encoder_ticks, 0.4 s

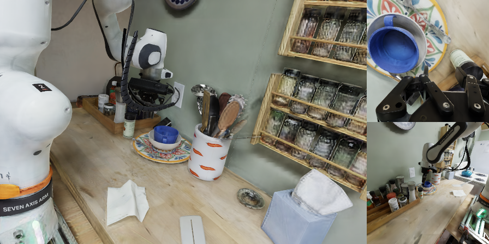R joints 15 4 8 -134 4 144 -22, 489 221 131, 7 9 -99, -66 75 3, 55. Camera -84 -513 495, 69 62 -37, 71 -68 17
2217,2089,2144,525,2097,3686,1798,55

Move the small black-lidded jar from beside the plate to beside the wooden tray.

2214,2032,2158,447,2324,3749,1391,68
